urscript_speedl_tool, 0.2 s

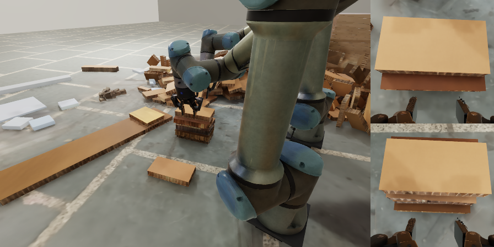R 89 408 977, -12 94 -32, -94 0 35, 50. L 16 410 784, 13 94 31, 94 -1 -35, 51. Camera 604, 0 51 86, 100 0 0

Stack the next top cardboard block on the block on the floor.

speedl(in_tool([0.023, -0.001, 0.035, -0.02, -0.01, 0.03]), a=5) # right
rq_move(108) # right
speedl(in_tool([0.018, -0.007, 0.029, 0.00, 0.00, 0.05]), a=5) # left
rq_move(109) # left
